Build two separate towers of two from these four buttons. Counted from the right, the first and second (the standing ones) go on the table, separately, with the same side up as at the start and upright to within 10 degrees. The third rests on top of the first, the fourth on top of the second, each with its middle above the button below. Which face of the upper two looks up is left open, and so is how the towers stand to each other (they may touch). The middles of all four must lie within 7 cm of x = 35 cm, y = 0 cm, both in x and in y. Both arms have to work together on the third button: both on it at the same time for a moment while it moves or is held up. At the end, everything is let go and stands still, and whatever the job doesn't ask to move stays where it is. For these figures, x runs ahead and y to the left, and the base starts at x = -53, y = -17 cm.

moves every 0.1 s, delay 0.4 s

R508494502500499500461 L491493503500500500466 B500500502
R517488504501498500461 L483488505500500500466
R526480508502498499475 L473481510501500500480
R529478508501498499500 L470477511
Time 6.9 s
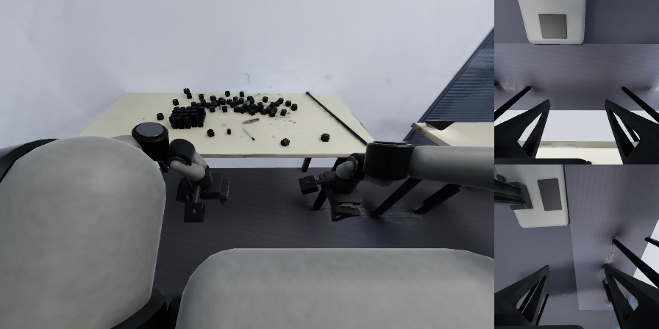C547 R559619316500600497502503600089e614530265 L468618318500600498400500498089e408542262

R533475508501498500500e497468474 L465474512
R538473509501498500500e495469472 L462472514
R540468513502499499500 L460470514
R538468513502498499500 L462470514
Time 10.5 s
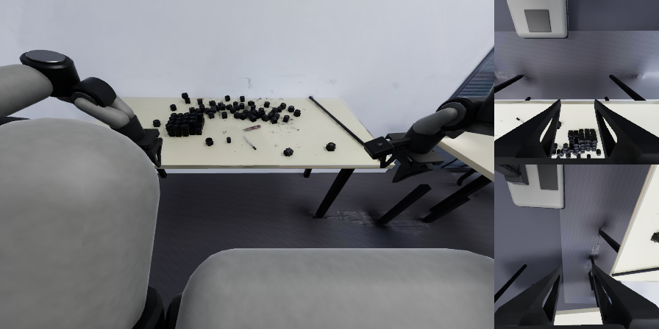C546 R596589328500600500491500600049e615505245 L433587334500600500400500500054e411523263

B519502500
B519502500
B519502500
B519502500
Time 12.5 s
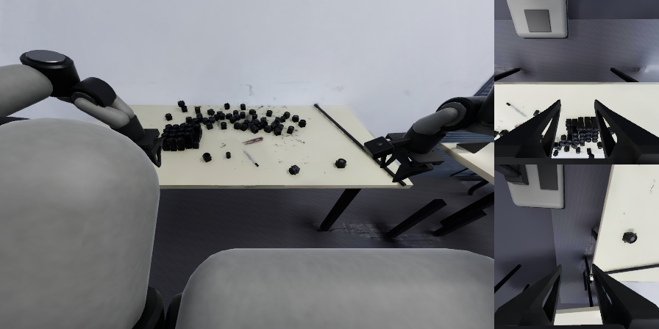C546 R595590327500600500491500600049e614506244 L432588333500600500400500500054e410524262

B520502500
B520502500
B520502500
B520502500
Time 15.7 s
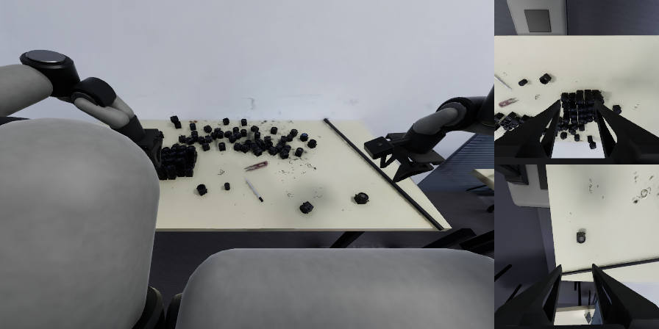C546 R596589325500600500491500600049e615506243 L432588331500600500400500499054e411523261

B520502500
B520502500
B520502500
B520502500
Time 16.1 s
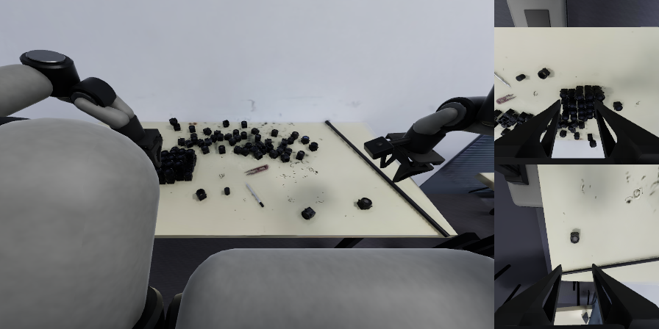C546 R594589327500600500491500600049e613506244 L430588333500600500400500499054e409524263

B519502500
B519502500
B519502500
B519502500
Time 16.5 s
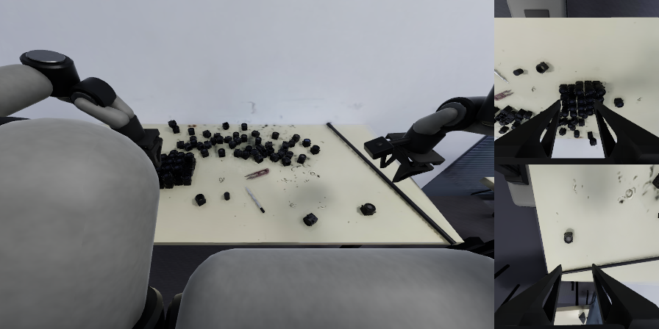C547 R594589331500600500490500600049e614505249 L431587336500600500400500498054e410523265

B520502500
B520502500
B515501500
B510501500
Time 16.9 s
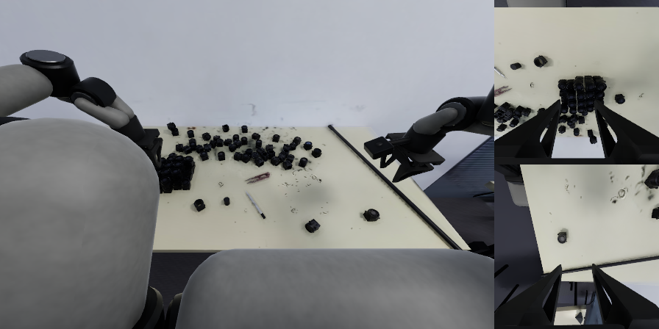C546 R595591330500600500490500599049e616508247 L432589334500600500400500498054e412525263

hold
hold
hold
hold
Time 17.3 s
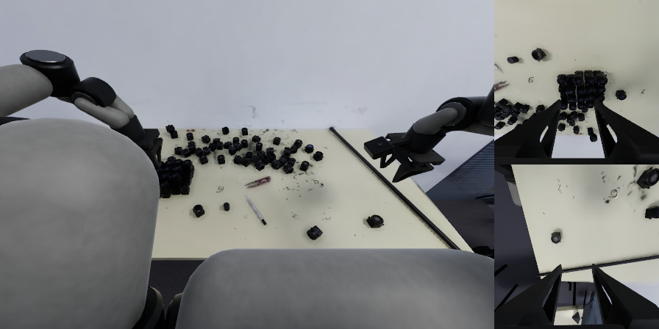C546 R592590324500600500492500600049e611506241 L429588331500600500400500500054e407524260

R500504496
R500508492
R500511490
R499509493
R500509493
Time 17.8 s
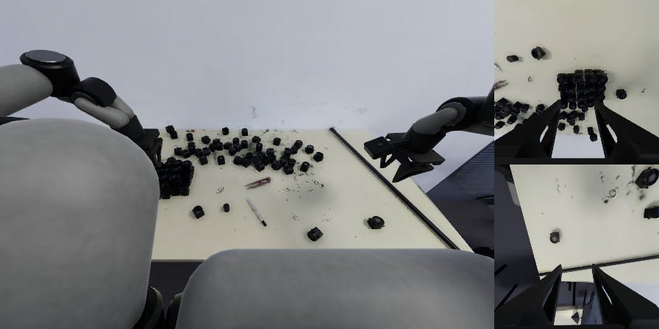C546 R592590324500600500492500600049e611506241 L429588330500600500400500500054e407524260

R500511491
R500513488
R500510491
R500509492
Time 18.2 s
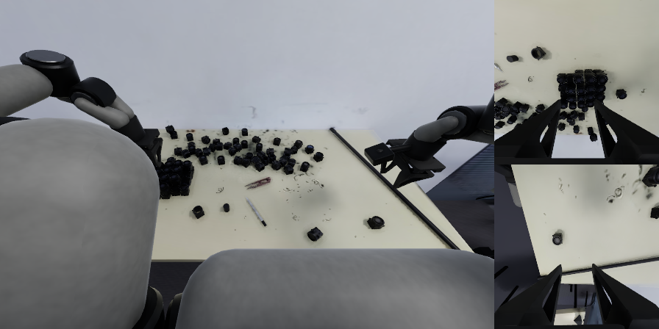C546 R593593321499600500493500600049e611506239 L429588330500600500400500500054e407524260

R500510491
R499513489
R499509493
R499508493
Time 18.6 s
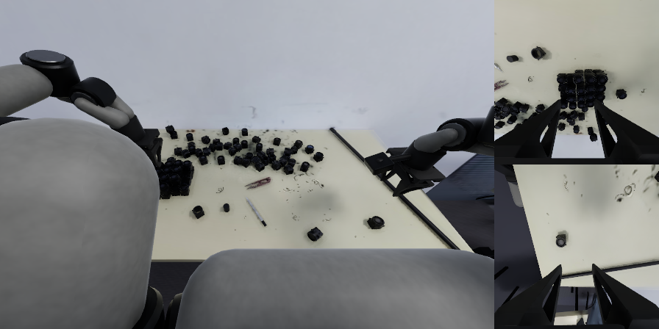C546 R593596317499600500493500600049e611506237 L429588330500600500400500500054e407524260

R500510492
R500512490
R500511491
R499510492
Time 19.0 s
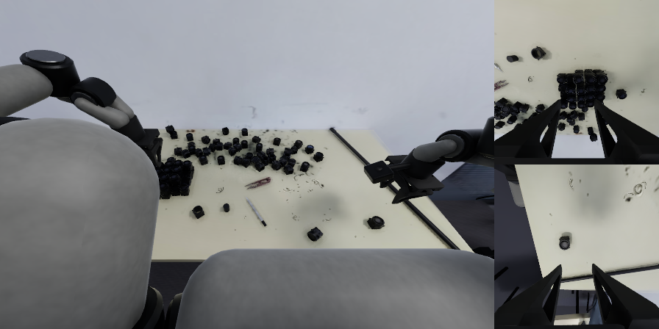C546 R593600314499600500492500600049e611506236 L429588330500600500400500500054e407524260

R499510493
R499510494
R500509494
R500509494
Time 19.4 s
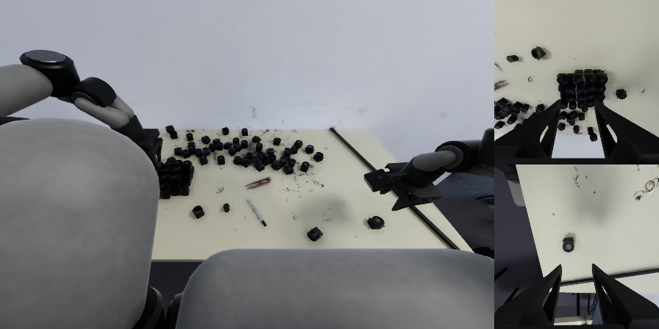C546 R593604311500600500493500600049e611506236 L429588330500600500400500500054e407524260

R499506496
R499506497
R499506497500499499500
R499507496
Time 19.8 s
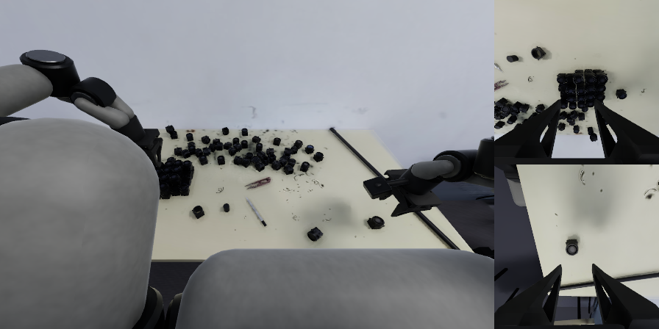C546 R593608308500600500493500600049e611507236 L429588330500600500400500500054e407524260

R498507497
R499505498
R500504499
R500505499
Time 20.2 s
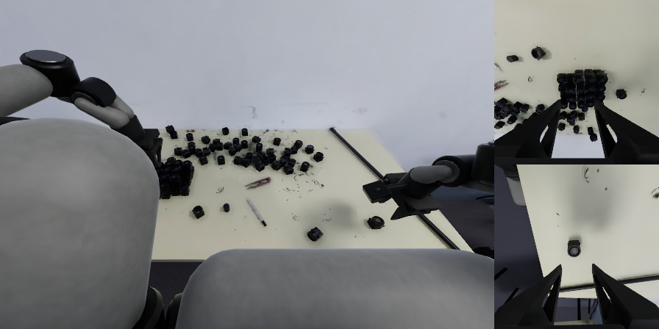C546 R593610307500600500492500600049e611507236 L429588330500600500400500500054e407524260

R501506499
R501507499
R500507500
R501507499
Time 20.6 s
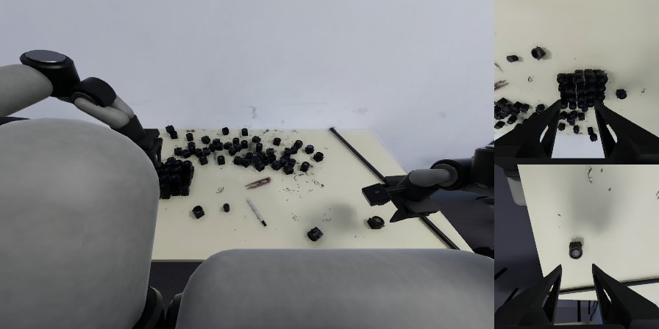C546 R593611306500600500492500600049e611507236 L429588330500600500400500500054e407524260

R502507499
R503507500
R502507500
R502505499
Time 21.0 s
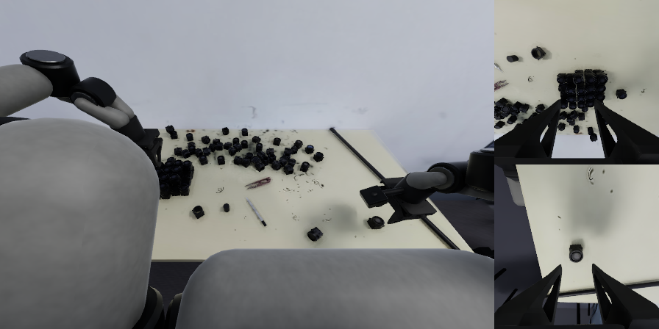C546 R592613306500600500491500600049e611508237 L429588330500600500400500500054e407524260

R502504499
R503502500
R502502500
R502502500
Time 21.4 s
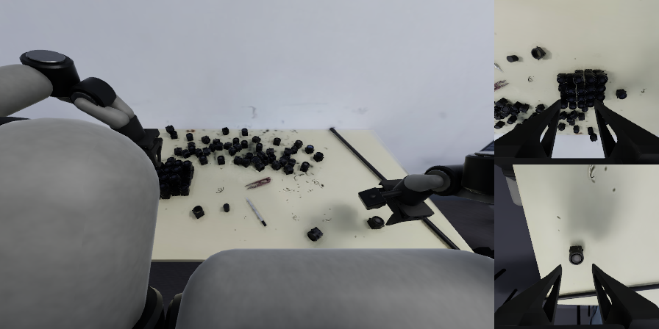C546 R592615306500600500491500600049e612509238 L429588330500600500400500500054e407524260

R502502500
R502502500
hold
hold
hold
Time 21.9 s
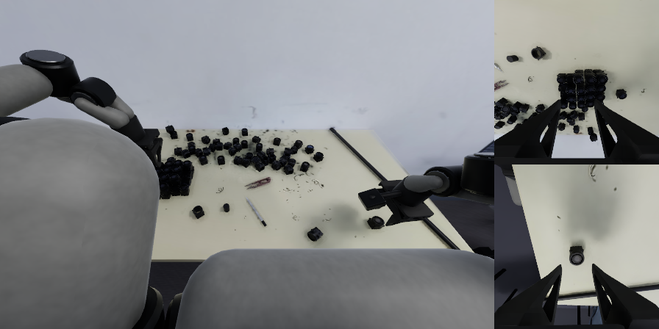C546 R593615306500600500491500600049e612509238 L429588330500600500400500500054e407524260

hold
R500503500
R500507500
R500508499
R499505499
R500504500
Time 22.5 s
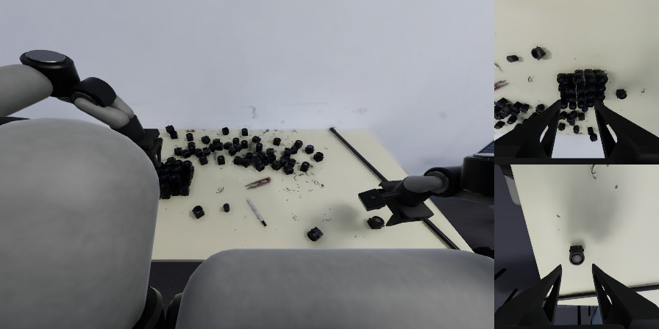C546 R593616306500600500491500600049e612509238 L429588330500600500400500500054e407524260

R500505500
R500506500
R500505500
R500504500
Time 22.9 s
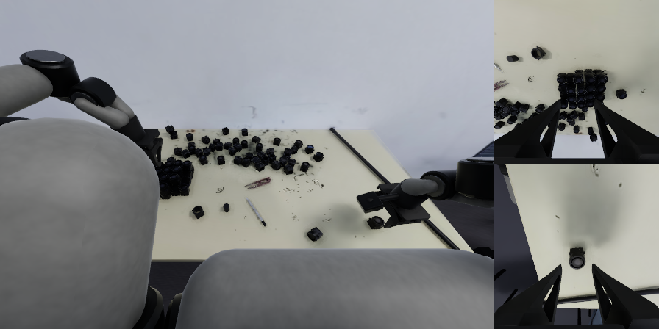C546 R593618306500600500491500600049e612510240 L429588330500600500400500500054e407524260

R500504500
R500505500
R500505500
R500505500
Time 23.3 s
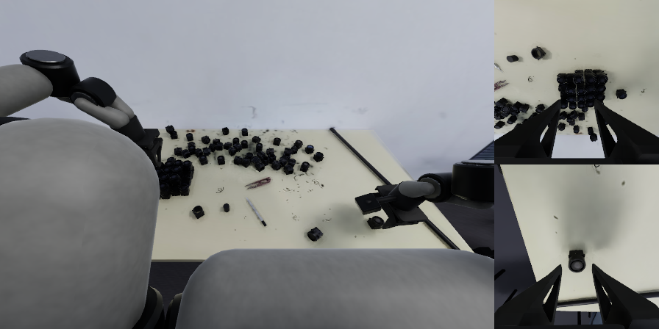C546 R593620306500600500491500600049e613511241 L429588330500600500400500500054e407524260

R500505500
R500505500
R500505499
R500505500
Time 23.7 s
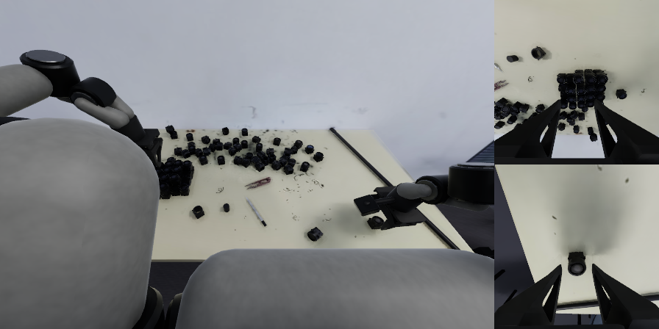C546 R593622306500600500491500600049e613512242 L429588330500600500400500500054e407524260

R500503500
R500501500500500500495
R500500500500500500495
R500500500500500500493
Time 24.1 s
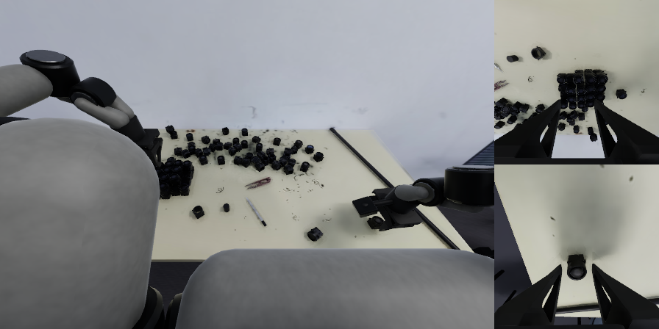C546 R593624306500600500491500600049e613513243 L429588330500600500400500500054e407524260

R500500500500500500493
R500500500500500500493
R500500500500500500493
R500500500500500500493
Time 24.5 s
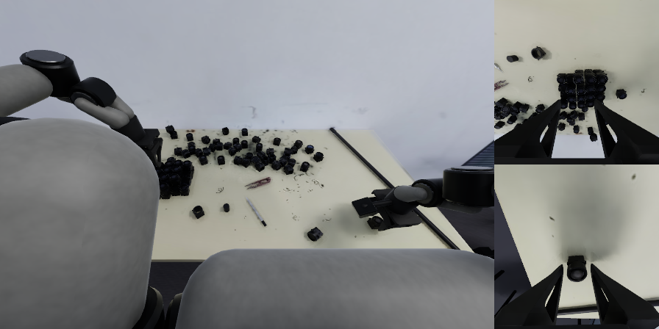C546 R593625306500600500492500600043e613513244 L429588330500600500400500500054e407524260

R500500500500500500493
R500500500500500500493
R500500500500500500493
R500500500500500500493
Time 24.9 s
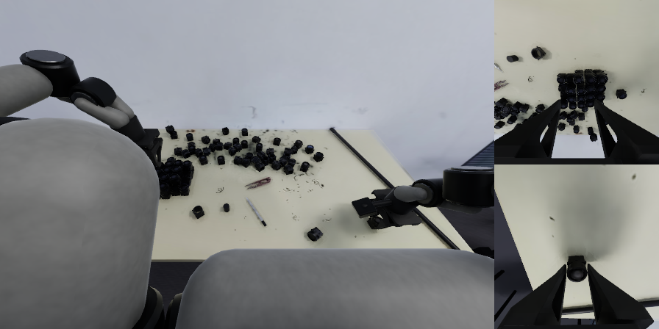C546 R593625306500600500492500600032e613513244 L429588330500600500400500500054e407524260

R500500500500500500495
R500500500500500500495
R500500500500500500507
hold
